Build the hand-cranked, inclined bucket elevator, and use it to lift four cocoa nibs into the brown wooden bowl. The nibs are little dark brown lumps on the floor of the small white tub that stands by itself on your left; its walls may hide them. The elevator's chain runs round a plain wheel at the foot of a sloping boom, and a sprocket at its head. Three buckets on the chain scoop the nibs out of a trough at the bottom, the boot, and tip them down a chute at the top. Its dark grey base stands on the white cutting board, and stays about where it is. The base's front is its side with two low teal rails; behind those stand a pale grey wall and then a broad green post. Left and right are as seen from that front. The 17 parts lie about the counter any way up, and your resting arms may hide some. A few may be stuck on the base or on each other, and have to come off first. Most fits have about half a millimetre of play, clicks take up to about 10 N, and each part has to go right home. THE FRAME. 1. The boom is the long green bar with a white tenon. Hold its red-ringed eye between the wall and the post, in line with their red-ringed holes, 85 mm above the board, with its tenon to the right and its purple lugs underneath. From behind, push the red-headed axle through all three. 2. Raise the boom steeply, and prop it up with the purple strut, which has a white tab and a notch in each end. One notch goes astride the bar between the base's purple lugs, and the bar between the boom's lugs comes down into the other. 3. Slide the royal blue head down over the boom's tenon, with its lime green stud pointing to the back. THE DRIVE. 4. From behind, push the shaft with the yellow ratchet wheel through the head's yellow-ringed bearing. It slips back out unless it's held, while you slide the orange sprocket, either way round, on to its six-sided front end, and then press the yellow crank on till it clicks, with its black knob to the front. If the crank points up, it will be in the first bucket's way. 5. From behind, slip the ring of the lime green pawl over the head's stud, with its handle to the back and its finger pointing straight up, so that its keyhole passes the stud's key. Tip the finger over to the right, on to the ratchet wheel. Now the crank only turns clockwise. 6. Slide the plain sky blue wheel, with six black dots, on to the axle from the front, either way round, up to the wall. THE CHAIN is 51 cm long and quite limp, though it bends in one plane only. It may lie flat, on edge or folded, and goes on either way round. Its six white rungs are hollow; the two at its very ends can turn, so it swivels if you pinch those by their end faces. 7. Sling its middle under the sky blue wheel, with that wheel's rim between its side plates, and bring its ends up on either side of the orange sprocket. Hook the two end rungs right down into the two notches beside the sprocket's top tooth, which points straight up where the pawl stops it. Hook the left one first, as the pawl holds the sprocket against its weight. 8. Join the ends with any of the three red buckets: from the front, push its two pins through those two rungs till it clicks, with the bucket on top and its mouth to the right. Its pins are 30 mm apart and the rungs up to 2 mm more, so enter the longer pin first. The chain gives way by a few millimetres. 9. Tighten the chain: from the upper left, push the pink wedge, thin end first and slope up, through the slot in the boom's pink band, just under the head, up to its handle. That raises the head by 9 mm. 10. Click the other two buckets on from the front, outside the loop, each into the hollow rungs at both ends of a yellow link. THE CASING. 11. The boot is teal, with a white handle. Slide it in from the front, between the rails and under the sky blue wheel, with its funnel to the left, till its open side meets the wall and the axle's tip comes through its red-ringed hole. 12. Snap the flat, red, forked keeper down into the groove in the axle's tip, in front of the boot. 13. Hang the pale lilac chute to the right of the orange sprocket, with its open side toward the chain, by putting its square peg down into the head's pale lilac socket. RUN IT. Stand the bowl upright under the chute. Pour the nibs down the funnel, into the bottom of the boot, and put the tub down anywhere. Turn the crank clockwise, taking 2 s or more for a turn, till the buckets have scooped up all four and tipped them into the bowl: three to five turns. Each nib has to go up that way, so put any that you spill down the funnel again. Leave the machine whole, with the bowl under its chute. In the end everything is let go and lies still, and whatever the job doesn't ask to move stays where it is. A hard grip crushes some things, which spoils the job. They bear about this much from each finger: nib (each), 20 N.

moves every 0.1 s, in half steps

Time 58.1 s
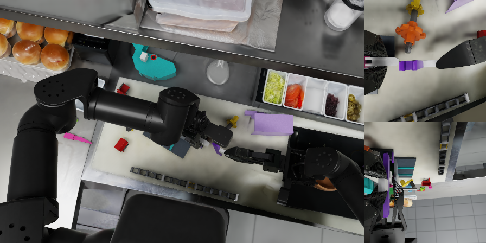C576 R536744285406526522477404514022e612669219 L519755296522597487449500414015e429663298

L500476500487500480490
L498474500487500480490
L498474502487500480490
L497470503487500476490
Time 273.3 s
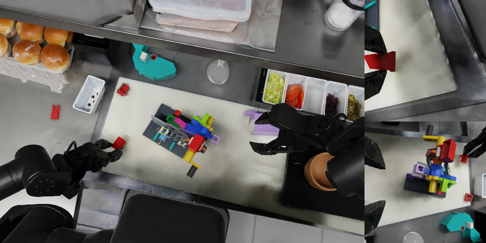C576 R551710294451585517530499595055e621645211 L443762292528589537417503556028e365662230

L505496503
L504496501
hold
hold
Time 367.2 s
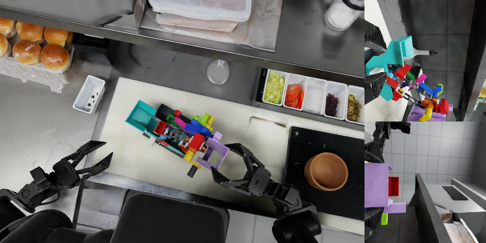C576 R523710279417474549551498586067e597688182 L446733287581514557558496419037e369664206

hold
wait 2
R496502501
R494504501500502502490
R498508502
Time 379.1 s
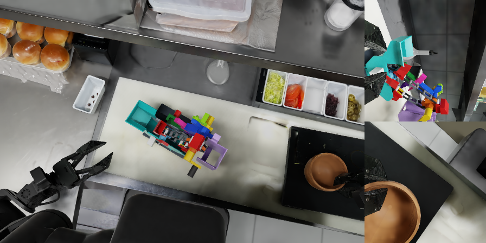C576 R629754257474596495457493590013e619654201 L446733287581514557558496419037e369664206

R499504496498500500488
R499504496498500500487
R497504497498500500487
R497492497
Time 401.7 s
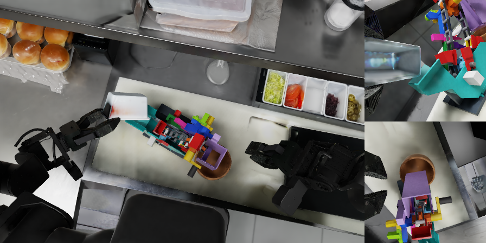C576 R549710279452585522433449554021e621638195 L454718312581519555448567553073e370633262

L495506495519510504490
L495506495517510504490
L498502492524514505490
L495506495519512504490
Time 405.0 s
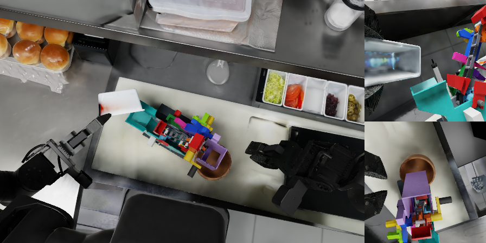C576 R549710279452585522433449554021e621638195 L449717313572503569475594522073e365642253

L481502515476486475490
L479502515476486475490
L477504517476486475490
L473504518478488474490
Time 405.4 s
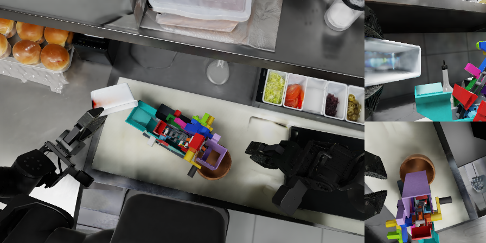C576 R549710279452585522433449554021e621638195 L444719316565503576492600503073e366640254

L470506521478486476490
L466510524476486477490
L468508521476486475490
L464508524478486476490
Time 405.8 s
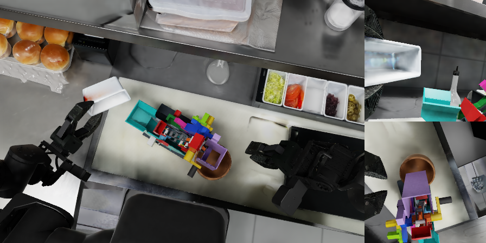C576 R549710279452585522433449554021e621638195 L438721320557506582511598485073e366638255

L464510524476486477490
L462512525476484477490
L462512525478486476490
L462514525476486475490
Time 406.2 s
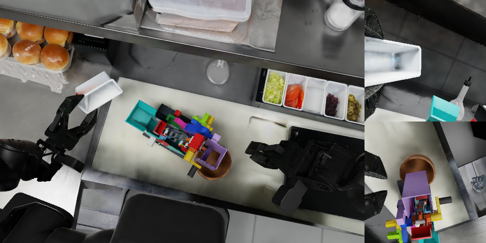C576 R549710279452585522433449554021e621638195 L430724325549512586531590470073e366637256

L462516525476484475490
L466516522476484477490
L466518522476484477490
L467522520478486474490
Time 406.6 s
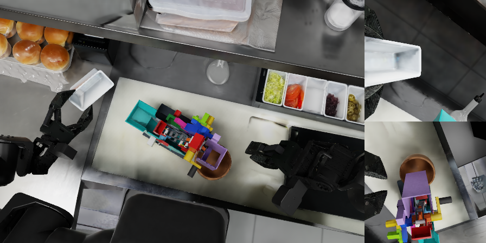C576 R549710279452585522433449554021e621638195 L423728330542519589550577459073e366638255

L469524519478484474490
L469526519476484477490
L475524518476484477490
L477528517478484474490
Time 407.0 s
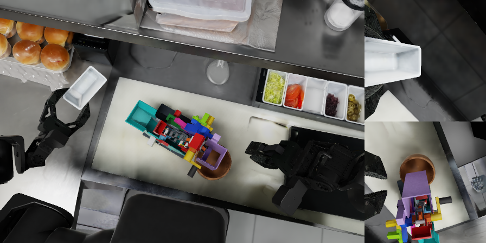C576 R549710279452585522433449554021e621638195 L418734333536529589567558454073e365641253

L481532515478484474490
L482538512478484474490
L488540511478484474490
L492546508478484474490
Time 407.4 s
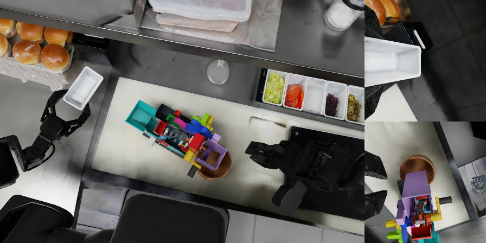C576 R549710279452585522433449554021e621638195 L414743334532538587581536454073e364647248

L495548507478484474490
L497548507479484478490
L499540506484488481490
L501530506488490484490
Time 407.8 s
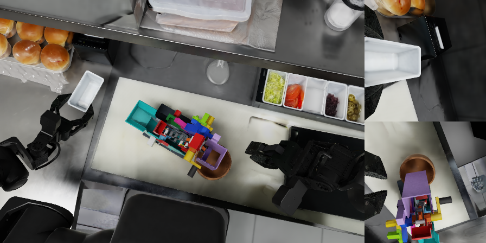C576 R549710279452585522433449554021e621638195 L414753335531546583589517458073e364655243

L499516504494494491490
L501510506494496493490
L499514506494494491490
L501514504494494491490
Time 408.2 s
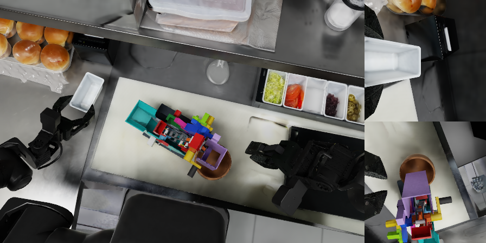C576 R549710279452585522433449554021e621638195 L414757335530549582591509460073e365658241

L499512504494494493490
L499508504497496495490
L501506504497498495490
L501506504497498495490
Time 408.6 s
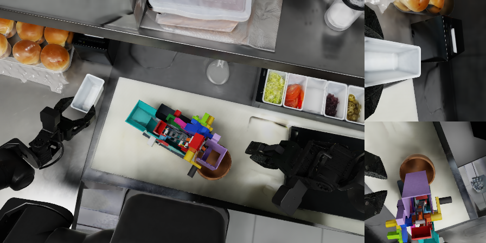C576 R549710279452585522433449554021e621638195 L414759335531551581592504462073e365660240

L499506504497496497490
L499506504497496497490
L501502504
L501498504
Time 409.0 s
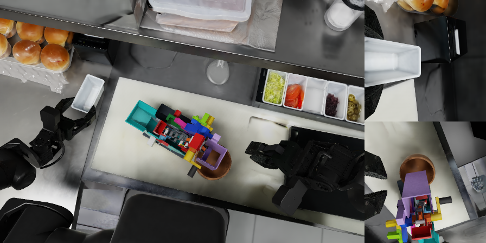C576 R549710279452585522433449554021e621638195 L414761335530552580593502464073e365661239

L499498504
L499498504
L501496504
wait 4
L500506500
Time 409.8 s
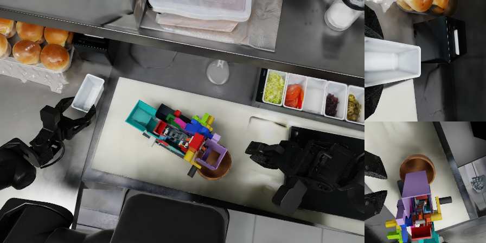C576 R549710279452585522433449554021e621638195 L414761335530551580593502464073e366662239

L500510500
L500514498
L500508498
L500510498502500500490
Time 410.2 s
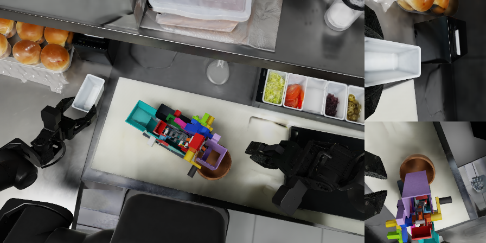C576 R549710279452585522433449554021e621638195 L414762336530551581593502464073e366664238

L500512498
L499514496
L500510498
L500508498
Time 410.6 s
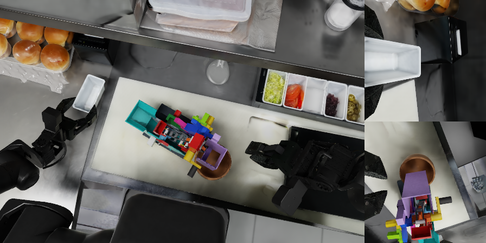C576 R549710279452585522433449554021e621638195 L414763336530550581593502464073e367666237

L499506496
L499504496
L499504496
L499504496
L499504496
L502502498
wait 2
L500502498500500500514
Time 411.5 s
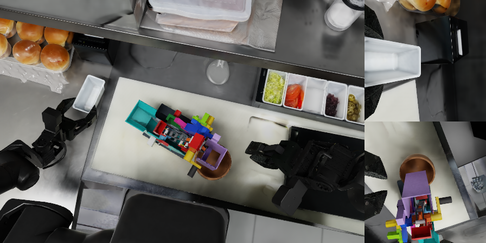C576 R549710279452585522433449554021e621638195 L414764336530550581593502464073e367666237

L500502498500500500513
L500500500500500500511
L500500500500500500506
hold
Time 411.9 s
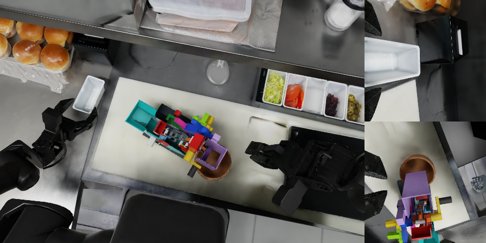C576 R549710279452585522433449554021e621638195 L414764336530550581593502464085e367666237

hold
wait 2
L494488481
L488478464
L487480460
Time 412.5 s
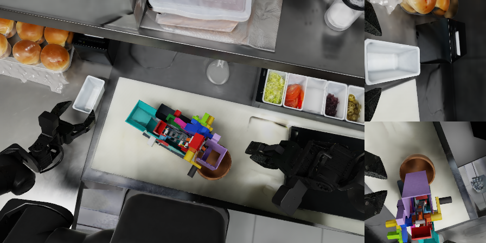C576 R549710279452585522433449554021e621638195 L412761331530550581593502464085e365662238

L492492475
L494492481
L492486483
L494488481
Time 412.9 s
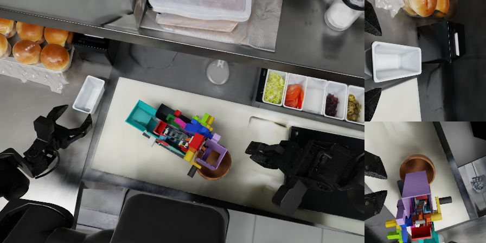C576 R549710279452585522433449554021e621638195 L411759328530550581593502464085e364657239

L494492483
L497496484
L497496488
L498496490
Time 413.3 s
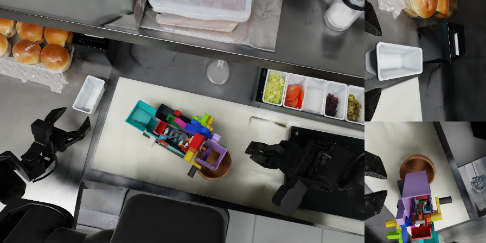C576 R549710279452585522433449554021e621638195 L410758325530550581593502464085e364654241

L496496491
L496496491
L496496493
L499498496
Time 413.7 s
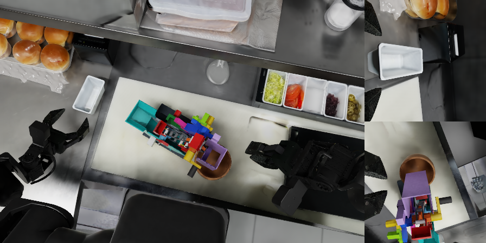C576 R549710279452585522433449554021e621638195 L409757324530550581593502464085e364653241

hold
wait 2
L511498495502502498500e499502496
L538492487502508489500e498512484
L571482476503516479500e499522467
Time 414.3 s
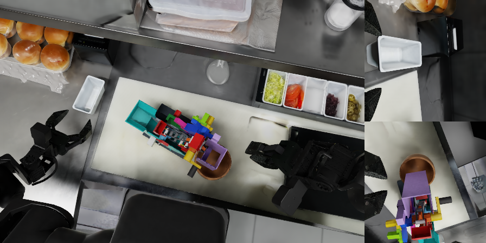C576 R549710279452585522433449554021e621638195 L415756321537548580591498459085e364654239

L588470464507522474500e499528449
L588456454510526473500e501530432
L574444447513528475500e502524418
L548438440514528480500e504514409
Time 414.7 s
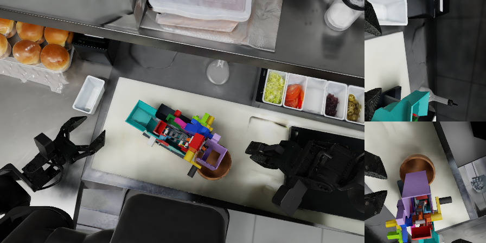C576 R549710279452585522433449554021e621638195 L433746311561533572579486440085e364659226

L520440434514526489500e507500404
L497446431514524497500e510488406
L481456431513520503500e512480413
L470468437510518508500e511476428
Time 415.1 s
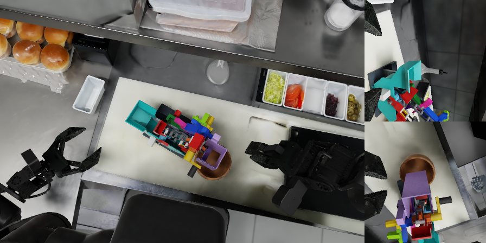C576 R549710279452585522433449554021e621638195 L434736296574525562565490425085e366658209

L470478447506514509500e510476444
L477486470504508507500e507482466
L489494488e503492487
L498498500
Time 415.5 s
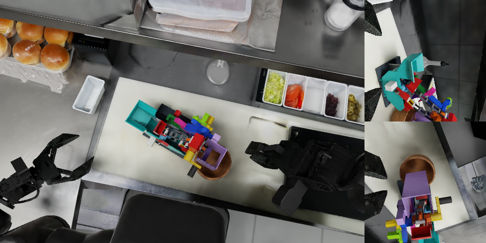C576 R549710279452585522433449554021e621638195 L431734290577527558562494421085e367655202

L500498500
hold
hold
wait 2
R495502497498500502500e500502500
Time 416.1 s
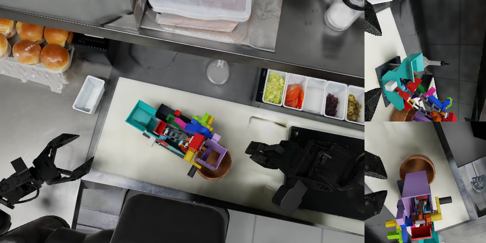C576 R549710279452585522434449554021e621638195 L431733290577527558562494421085e367654202

R487504488493500508500e500504500
R474508477487504513500e500506500
R464510465482506518500e500508500
R451512455475508524500e500510500
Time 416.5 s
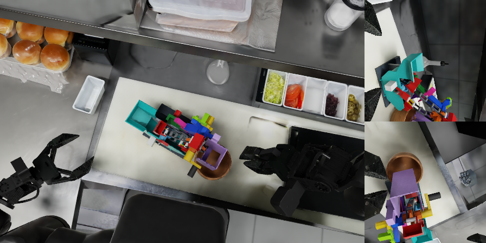C576 R543711274444581515441448562021e621639195 L431733290577527558562494421085e367654202

R443510447468510530500e500514500
R438508440461514535500e498518500
R435504437455516537500e498518498
R433500437451518539500e498522498
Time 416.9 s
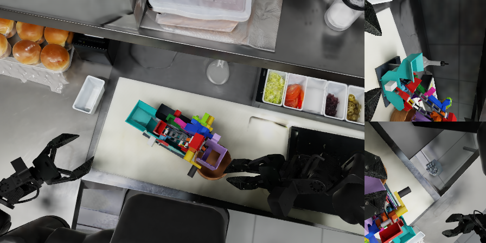C576 R530711262426567500461456581021e621642195 L431733290577527558562494421085e367654202

R433494437447520540500e497522497
R436488441442524542500e497522495
R439484446438526542500e496524493
R444482451436526543500e496526491
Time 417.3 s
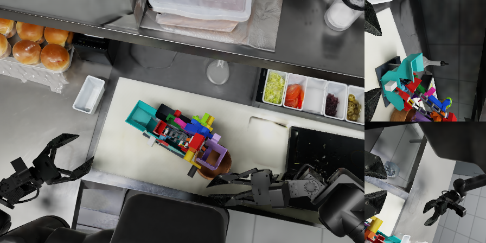C576 R518707252408539493486486598021e621646193 L431733290577527558562494421085e367654202

R450482460432528544500e495526489
R458484468429530542500e495524487
R466488475429530538500e495522485
R473494481428528536500e494522483
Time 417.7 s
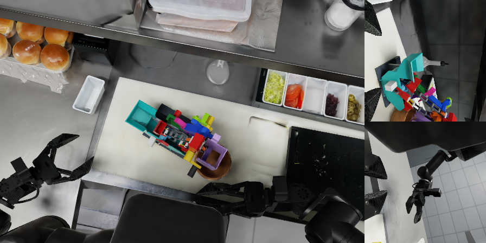C576 R510702248400509502505534594021e619650191 L431733290577527558562494421085e367654202

R478500484428528536500e492522481
R485508487428530534500e491520479
R489516488429528532500e491516477
R493524487431526530500e491516477
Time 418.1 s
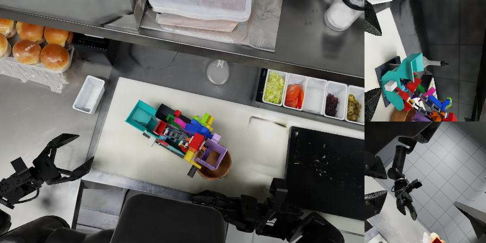C576 R508703247403491524508576564021e618654187 L431733290577527558562494421085e367654202

R497528488434526527500e491514477
R498532484438524524500e491510477
R500534482444522523500e491510479
R500534482449518521500e492510481
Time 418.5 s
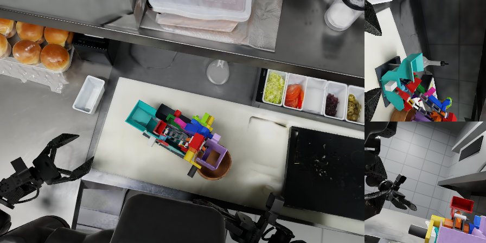C576 R508710245411489545501597526021e617656183 L431733290577527558562494421085e367654202

R500534480455516518500e492508483
R500528482462514515500e495504485
R500524482470512511500e495502489
R499518486477508509500e496502491
